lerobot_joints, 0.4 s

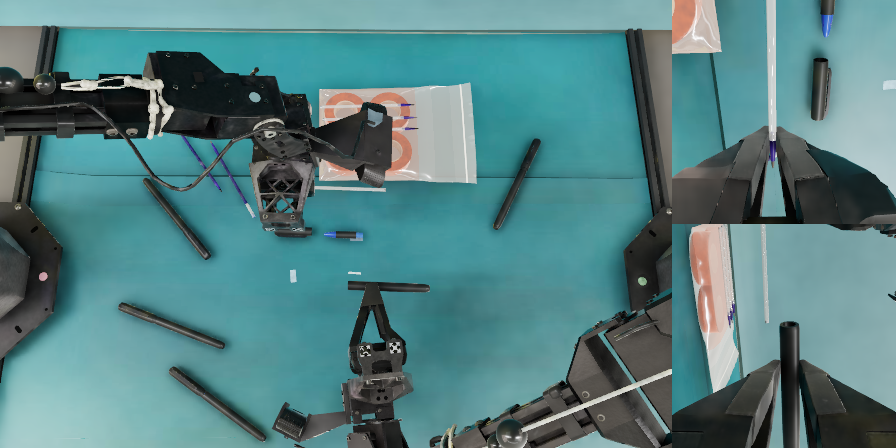R joints 31 46 -2 -73 106 45, -32 -30 104, 99 11 1, -1 1 100, 9. L joints 16 14 11 -2 59 19, 106 58 87, 0 -9 -100, -100 3 0, 1. Camera -167 7 801, 30 0 -95, 1 -100 0
{"right_j1.pos": 30.7, "right_j2.pos": 45.7, "right_j3.pos": -2.2, "right_j4.pos": -73.3, "right_j5.pos": 106.4, "right_j6.pos": 45.3, "right_grip.pos": 14, "left_j1.pos": 15.6, "left_j2.pos": 14.2, "left_j3.pos": 11.4, "left_j4.pos": -1.9, "left_j5.pos": 59.2, "left_j6.pos": 18.7, "left_grip.pos": 1}

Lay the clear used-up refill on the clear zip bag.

{"right_j1.pos": 30.7, "right_j2.pos": 45.7, "right_j3.pos": -2.2, "right_j4.pos": -73.3, "right_j5.pos": 106.4, "right_j6.pos": 45.3, "right_grip.pos": 0, "left_j1.pos": 22.3, "left_j2.pos": 30.6, "left_j3.pos": -8.5, "left_j4.pos": -2.8, "left_j5.pos": 62.5, "left_j6.pos": 23.8, "left_grip.pos": 0}
